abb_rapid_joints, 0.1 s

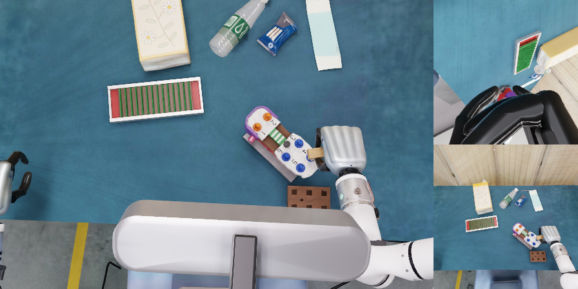R joints 59 -62 3 -132 -14 79 -41, 378 -220 170, -1 50 -87, 100 2 0, 21, tips -22 103 110, -42 122 137, -43 79 92, -54 79 74, -68 84 61. L joints -11 -69 8 -91 79 95 7, 320 420 187, 42 -61 -67, 88 9 47, 17, tips 29 97 114, 53 115 133, 49 78 87, 63 78 74, 72 83 55. Camera 209 1 1117, 19 1 -98, 3 -100 0
T_ROB_R: MoveAbsJ [59.2,-62.2,2.7,-132.2,-14.0,79.2,-40.8], vmax, fine, tool0;
T_ROB_R: g_MoveTo 20.9;
T_ROB_R: Set_thumb [-21.8,103.2,110.2];
T_ROB_R: Set_index [-41.6,121.5,137.1];
T_ROB_R: Set_middle [-42.7,79.3,92.5];
T_ROB_R: Set_ring [-54.3,78.9,74.2];
T_ROB_R: Set_little [-68.4,84.2,61.4];
T_ROB_L: MoveAbsJ [-11.2,-69.2,8.5,-90.5,78.8,95.0,7.4], vmax, fine, tool0;
T_ROB_L: g_MoveTo 17.4;
T_ROB_L: Set_thumb [28.5,97.4,114.4];
T_ROB_L: Set_index [52.9,115.2,133.3];
T_ROB_L: Set_middle [49.4,78.0,86.6];
T_ROB_L: Set_ring [63.3,78.2,73.9];
T_ROB_L: Set_little [72.2,83.5,54.6];

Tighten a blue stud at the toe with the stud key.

T_ROB_R: MoveAbsJ [59.1,-55.8,2.0,-133.1,-18.0,71.9,-39.7], vmax, fine, tool0;
T_ROB_R: g_MoveTo 0.0;
T_ROB_R: Set_thumb [-21.9,103.1,110.4];
T_ROB_R: Set_index [-41.6,122.2,137.3];
T_ROB_R: Set_middle [-42.7,79.3,92.4];
T_ROB_R: Set_ring [-54.2,78.9,74.1];
T_ROB_L: g_MoveTo 18.0;
T_ROB_L: Set_thumb [28.1,98.0,113.5];
T_ROB_L: Set_index [52.8,114.4,133.0];
T_ROB_L: Set_ring [63.2,78.2,73.8];
